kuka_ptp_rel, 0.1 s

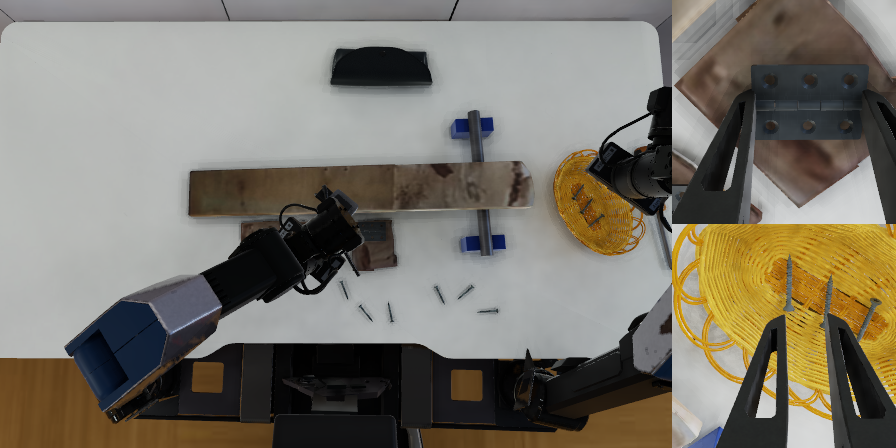R joints -11 112 -90 58 -4 24, 334 -406 98, 17 -12 -98, -59 -81 0, 18. L joints -54 116 -75 34 5 -16, 232 37 19, 21 -16 -96, -61 -79 0, 45. Camera 151 2 840, 14 1 -99, 3 -100 0

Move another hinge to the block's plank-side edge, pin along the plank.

R: GRIP(18.8)
L: PTP_REL {A1 0.02, A2 -0.14, A3 0.24, A4 -0.31, A5 -0.07, A6 -0.01}
L: GRIP(37.1)
